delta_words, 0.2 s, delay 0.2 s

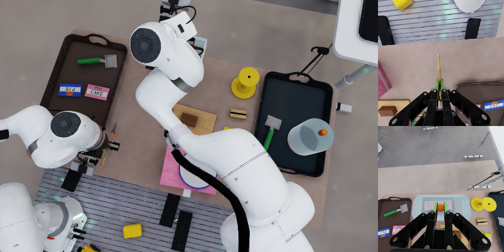R -38 757 467, 14 82 55, 97 1 -26, 21. L -307 973 142, 0 100 -1, -97 0 25, 7. Camera 1048, 0 98 22, 100 0 0

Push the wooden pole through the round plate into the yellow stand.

R left 18 down 9 away 6 ccw 1 tipright 1 close 21 L away 1 tipaway 0 close 7
